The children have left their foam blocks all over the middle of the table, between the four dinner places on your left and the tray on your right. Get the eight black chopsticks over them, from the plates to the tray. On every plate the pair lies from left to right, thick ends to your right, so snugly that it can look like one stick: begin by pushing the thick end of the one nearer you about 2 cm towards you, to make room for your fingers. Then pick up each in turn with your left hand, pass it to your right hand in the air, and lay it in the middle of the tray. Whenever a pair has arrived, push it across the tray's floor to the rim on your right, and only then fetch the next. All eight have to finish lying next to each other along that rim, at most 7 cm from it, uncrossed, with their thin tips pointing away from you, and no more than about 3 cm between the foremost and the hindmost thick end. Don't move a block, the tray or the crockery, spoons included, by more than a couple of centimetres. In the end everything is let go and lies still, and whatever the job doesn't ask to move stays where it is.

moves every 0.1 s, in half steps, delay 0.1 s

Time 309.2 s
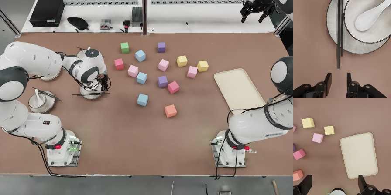C563 R637656432500600492600500502085e631612323 L431758394500600500493500600030e378614324

L490556494
L488576490
L488570492
L492566494
L494558498
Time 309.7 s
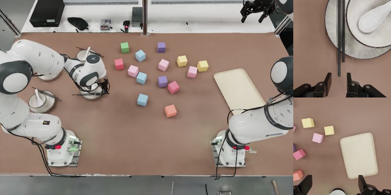C563 R637656432500600492600500502085e631612323 L429768393499600501493499600030e378616331

L498540502
L500532502
L502528504
L504516508
L504508510
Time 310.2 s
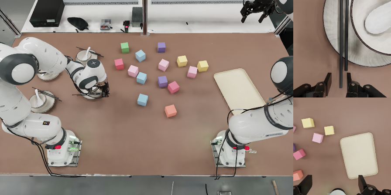C563 R637656432500600492600500502085e631612323 L428776391500600500493500600030e379619340

L504502506500504500500
L504498500500506500500
L504496496500508500500
L502496490500510500500
L502496486500514500490
